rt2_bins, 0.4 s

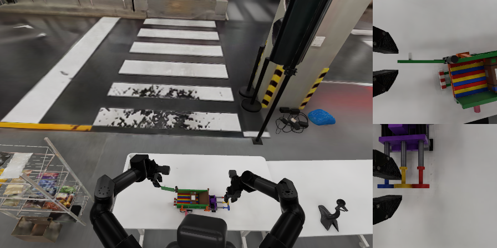R 422 -275 93, -1 0 -100, -4 -100 0, 25. L 513 210 167, -4 -25 -97, -98 21 -1, 27. Camera -95 78 1398, 69 -4 -72, -2 -100 3

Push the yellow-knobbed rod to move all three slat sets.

0 128 128 128 128 128 128 195 128 126 129 131 128 116 255
